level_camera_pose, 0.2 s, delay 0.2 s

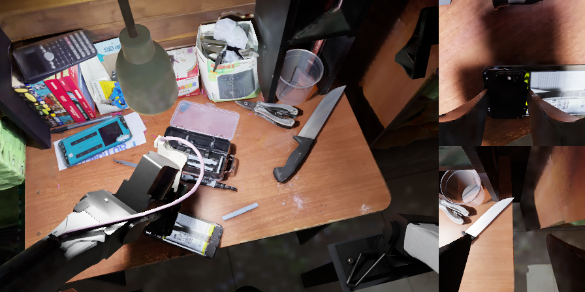R 341 463 383, -17 57 81, 98 1 19, 87. L -121 731 177, 16 90 40, 93 -1 -36, 43. Camera 762, 0 91 41, 100 0 0
R585616346483557581598501519087 L470683294516590540593499464043

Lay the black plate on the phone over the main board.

L469684294515591540593501464031
